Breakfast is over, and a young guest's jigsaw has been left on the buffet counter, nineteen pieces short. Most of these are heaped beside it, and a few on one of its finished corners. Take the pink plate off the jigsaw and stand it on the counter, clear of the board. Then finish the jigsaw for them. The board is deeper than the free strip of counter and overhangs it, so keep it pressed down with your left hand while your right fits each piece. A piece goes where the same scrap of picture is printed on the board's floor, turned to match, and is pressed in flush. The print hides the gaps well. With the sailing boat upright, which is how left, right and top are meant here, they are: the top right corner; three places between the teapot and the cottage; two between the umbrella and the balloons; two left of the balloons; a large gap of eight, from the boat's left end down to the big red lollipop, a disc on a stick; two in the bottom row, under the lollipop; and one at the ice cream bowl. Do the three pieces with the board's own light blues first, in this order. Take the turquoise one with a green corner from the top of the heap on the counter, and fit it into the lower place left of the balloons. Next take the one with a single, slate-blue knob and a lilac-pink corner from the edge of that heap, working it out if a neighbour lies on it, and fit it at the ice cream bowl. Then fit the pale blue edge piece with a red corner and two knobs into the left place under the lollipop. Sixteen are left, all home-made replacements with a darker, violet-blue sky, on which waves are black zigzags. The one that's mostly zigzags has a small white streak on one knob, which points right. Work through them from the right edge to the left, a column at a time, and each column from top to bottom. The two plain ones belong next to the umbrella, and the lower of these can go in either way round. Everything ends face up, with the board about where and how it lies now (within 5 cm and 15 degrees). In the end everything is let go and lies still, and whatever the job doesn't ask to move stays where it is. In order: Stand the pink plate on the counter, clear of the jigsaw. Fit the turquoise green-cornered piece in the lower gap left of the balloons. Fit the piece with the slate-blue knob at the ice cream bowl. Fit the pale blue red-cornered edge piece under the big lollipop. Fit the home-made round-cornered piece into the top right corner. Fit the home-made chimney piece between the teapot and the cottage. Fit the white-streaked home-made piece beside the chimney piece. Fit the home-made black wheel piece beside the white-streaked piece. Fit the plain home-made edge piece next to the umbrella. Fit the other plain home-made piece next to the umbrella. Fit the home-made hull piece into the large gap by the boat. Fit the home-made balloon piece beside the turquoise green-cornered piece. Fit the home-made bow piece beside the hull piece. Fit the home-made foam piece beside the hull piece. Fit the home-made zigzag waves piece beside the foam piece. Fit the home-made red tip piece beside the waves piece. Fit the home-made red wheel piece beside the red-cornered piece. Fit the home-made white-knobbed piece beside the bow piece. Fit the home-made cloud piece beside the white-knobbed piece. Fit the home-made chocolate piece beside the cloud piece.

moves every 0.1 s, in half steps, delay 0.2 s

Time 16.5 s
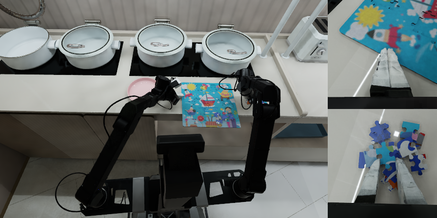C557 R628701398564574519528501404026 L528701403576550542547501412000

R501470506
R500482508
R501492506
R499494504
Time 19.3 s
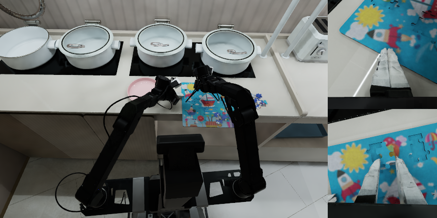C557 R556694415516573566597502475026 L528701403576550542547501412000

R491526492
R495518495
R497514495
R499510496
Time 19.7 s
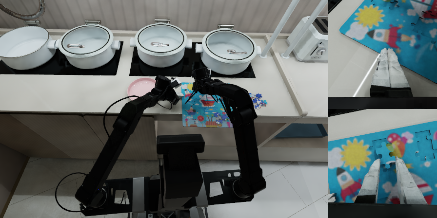C557 R554697415515574566597501477026 L528701403576550542547501412000

R499510496
R499510496
R498508498
R498506498
R498504500
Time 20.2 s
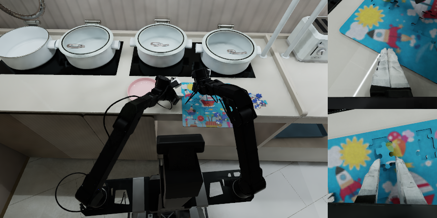C557 R554698414515574566597501477026 L528701403576550542547501412000

hold
hold
hold
hold
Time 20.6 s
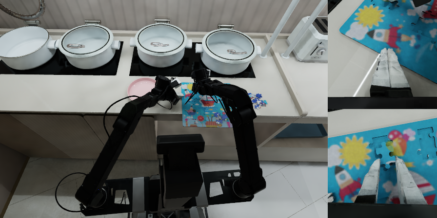C557 R554698414515574565597501477026 L528701403576550542547501412000

hold
R499504496 L500506500
R500508492 L500510500
R497510493 L500510500
R495510495 L500510500
R496506499 L500510500
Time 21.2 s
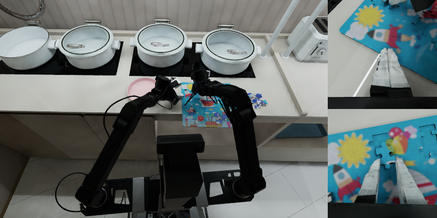C557 R554700413515575565597500477026 L528701403576550542547501412000

R498506500 L500510500
R502502500502500500514 L500510500
R502502498500500500507 L500510500
L500510500
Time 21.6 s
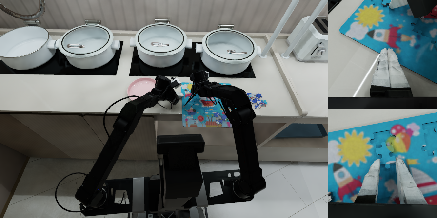C557 R553701413514574565597501477028 L528701403576550542547501412000

L500510500
L500510500
L500510500
L500510498
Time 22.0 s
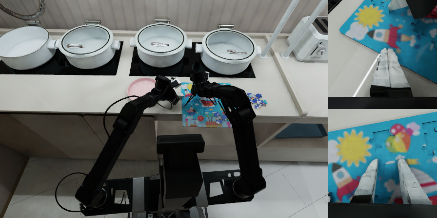C557 R553701413515574565597501477033 L528701403576550542547501412000

R500494500502500500500 L500506500
R500488500 L500504500
R500484502504500501500 L500502500
R500482502 L500502500
R500484502
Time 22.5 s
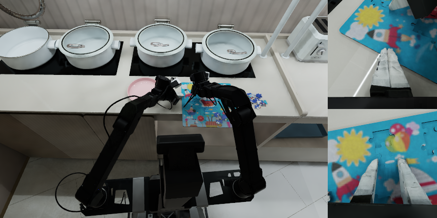C557 R553701413515574565597501477033 L528701403576550542547501412000

R500490502
R500494502
R500496502
R500496502
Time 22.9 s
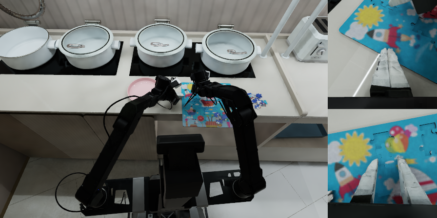C557 R553699413514574566597501477033 L528701403576550542547501412000

R500496502
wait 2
R502500509500502500467 L500506500
R503504513498502500467 L500508500
R503506515498500500482 L500510500
R504518509 L500510500
R505520505 L498510500
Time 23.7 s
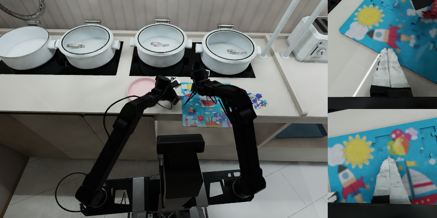C557 R553698414514574566597502477000 L528701403576550542547501412000

R502516500 L498510500
R502514500 L498506500
R502516498 L498502500
R502514498
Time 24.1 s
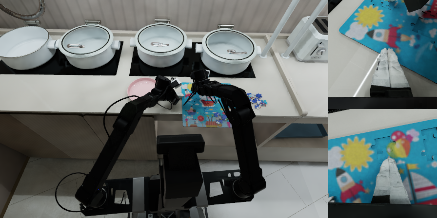C557 R553700415515573566597502477000 L528701403576549542547502412000

R502512498
R502510500
R502510500
R502508500
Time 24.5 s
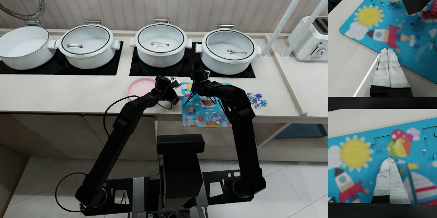C557 R553701415515574566597502477000 L528701403576549542547501412000

hold
hold
hold
R500492500
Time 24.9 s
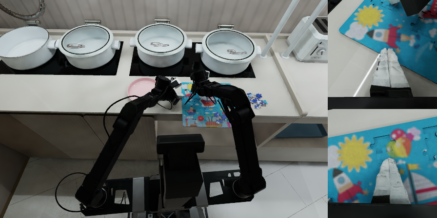C557 R553701415515574566597502477000 L528701403576549542547501412000

R500484500502500500500
R500478498500502500500
R500472500498502500500
R515470497500510500533
R531472497504520501533
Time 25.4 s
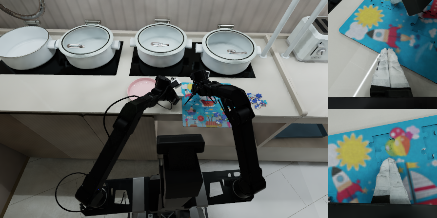C557 R554701414515575564597500477000 L528701403576549542547501412000

R579472482502540500523
R618466472502552500505
R640466467504554501500
R641472465502550500500
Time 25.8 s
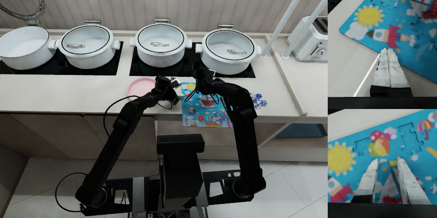C557 R564697412527575560591500458032 L528701403576549542547501412000

R639482462500546500500
R639484462500546498500
R641486461502548498500
R639488462502548500500
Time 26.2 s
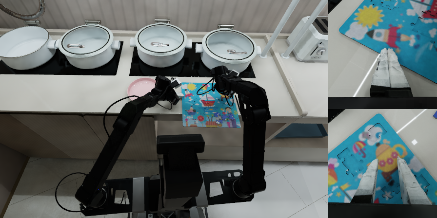C557 R592693405546575547572500430032 L528701403576549542547501412000

R639494462502550500500
R639496462502554498500
R618502472502550498500
R597508478500546500500
